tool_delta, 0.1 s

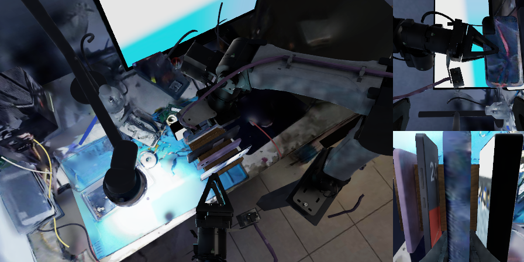R 36 629 259, -18 98 -10, -53 -1 85, 13. L 35 556 85, 4 1 100, 0 100 -1, 89. Camera 762, 0 94 35, 100 0 0

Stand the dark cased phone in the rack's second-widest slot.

R501499514502504501487 L501503500499501501501
